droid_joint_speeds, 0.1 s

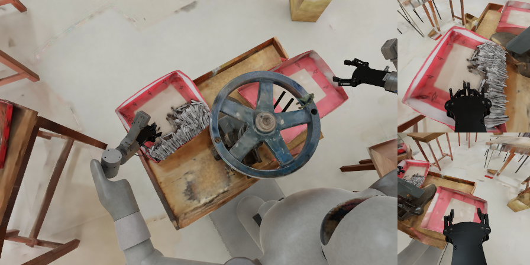R joints -26 41 57 -119 16 57 69, 360 -421 227, 74 32 -59, 40 -92 0, 71. L joints -45 49 44 -67 -26 20 -60, 544 253 68, 37 -64 -68, -87 -50 0, 3. Camera 273 201 1014, 17 -10 -98, -48 -88 0

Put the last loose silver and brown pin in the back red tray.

[0.00, 0.00, 0.00, 0.00, 0.00, 0.00, 0.00, 0.00, -0.08, -0.14, 0.07, 0.31, 0.08, -0.25, -0.08, 1.00]
